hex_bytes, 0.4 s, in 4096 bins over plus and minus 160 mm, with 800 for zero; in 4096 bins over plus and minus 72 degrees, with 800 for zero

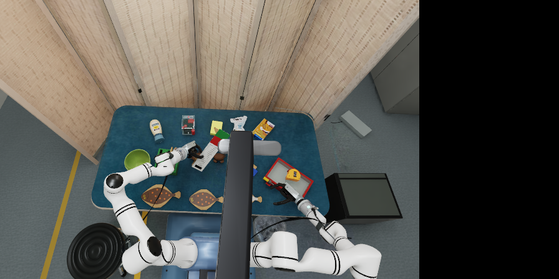R 355 1159 261, -97 25 -4, 4 30 95, 78, tips -32 56 140, -35 147 137, -30 80 72, -46 84 67, -64 89 60. L -17 1103 460, 95 27 -15, -3 56 83, 7, tips 32 89 129, 38 111 128, 32 81 71, 49 85 65, 65 90 57. Camera 1297, 1 89 45, 100 -2 0

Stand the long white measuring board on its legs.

8068037FB80080080020180080080080080080080080080080080080080080080082181B8B27E1590572FFF800800800800800800800800800800800800800800800
